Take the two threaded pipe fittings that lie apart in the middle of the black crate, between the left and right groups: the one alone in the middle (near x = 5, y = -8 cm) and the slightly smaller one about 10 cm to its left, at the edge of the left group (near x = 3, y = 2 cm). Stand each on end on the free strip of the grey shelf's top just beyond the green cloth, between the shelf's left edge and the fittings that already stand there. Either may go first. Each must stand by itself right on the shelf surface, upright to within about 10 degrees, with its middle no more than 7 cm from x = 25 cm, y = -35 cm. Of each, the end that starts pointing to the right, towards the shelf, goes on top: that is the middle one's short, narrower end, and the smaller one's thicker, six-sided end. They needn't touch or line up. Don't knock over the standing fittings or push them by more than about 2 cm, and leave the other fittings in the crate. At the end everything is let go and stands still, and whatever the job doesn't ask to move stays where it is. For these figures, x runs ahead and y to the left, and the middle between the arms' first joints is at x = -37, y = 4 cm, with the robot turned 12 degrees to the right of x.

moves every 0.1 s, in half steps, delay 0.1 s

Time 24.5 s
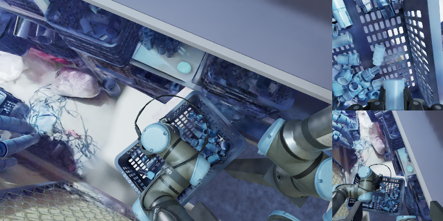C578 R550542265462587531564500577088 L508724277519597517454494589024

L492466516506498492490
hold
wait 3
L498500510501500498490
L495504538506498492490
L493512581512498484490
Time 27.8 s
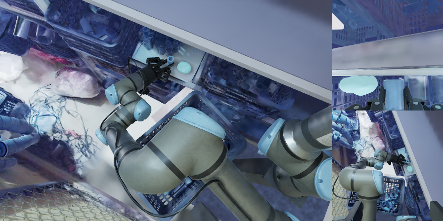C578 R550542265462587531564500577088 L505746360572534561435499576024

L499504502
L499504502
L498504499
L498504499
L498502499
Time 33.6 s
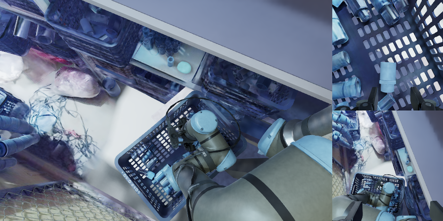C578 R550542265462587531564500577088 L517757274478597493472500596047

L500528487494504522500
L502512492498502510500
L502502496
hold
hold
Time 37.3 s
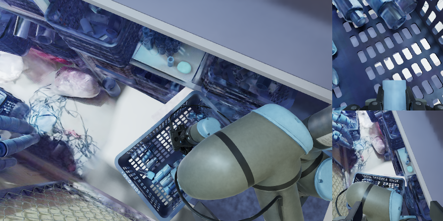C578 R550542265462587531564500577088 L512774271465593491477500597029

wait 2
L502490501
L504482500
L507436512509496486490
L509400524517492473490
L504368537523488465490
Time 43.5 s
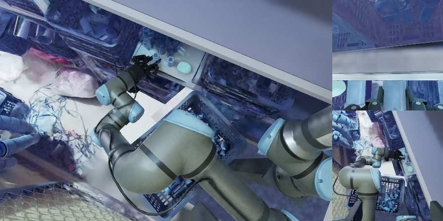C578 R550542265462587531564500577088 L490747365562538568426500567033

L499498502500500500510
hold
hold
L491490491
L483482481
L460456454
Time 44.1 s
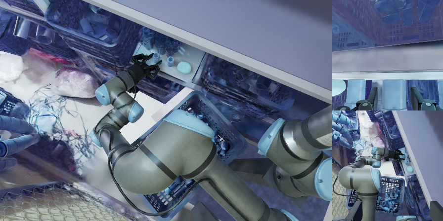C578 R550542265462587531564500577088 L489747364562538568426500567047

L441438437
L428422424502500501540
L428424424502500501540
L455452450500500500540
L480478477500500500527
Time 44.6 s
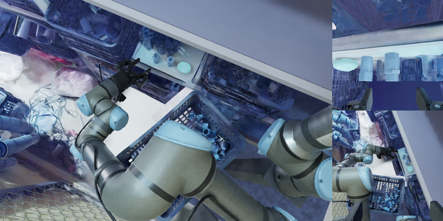C578 R550542265462587531564500577088 L476733350562538568426500567068

L500500500500500500514
hold
hold
hold
hold
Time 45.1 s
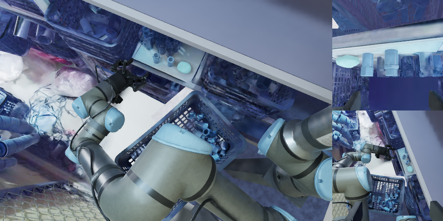C578 R550542265462587531564500577088 L475731349562538568426500567088

hold
hold
hold
hold
hold
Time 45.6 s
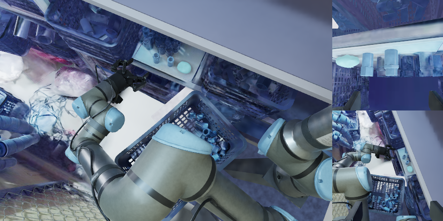C578 R550542265462587531564500577088 L475731349562538568426500567088

hold
hold
hold
hold
hold
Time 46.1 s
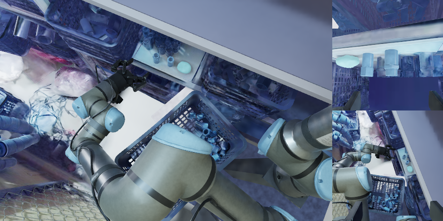C578 R550542265462587531564500577088 L475731349562538568426500567088

done
